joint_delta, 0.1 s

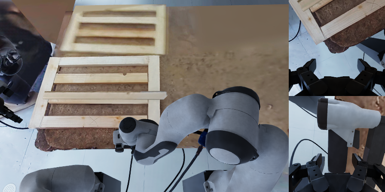R joints 42 22 21 -136 -19 155 -60, 208 102 27, 0 -1 -100, 100 8 0, 63. L joints 7 -37 33 -144 20 111 12, 274 619 317, 0 0 -100, -50 -86 0, 85. Camera -43 25 1069, 47 1 -88, -1 -100 -2

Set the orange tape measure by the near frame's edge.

R472458534498537468472499 L500500500500500500500501
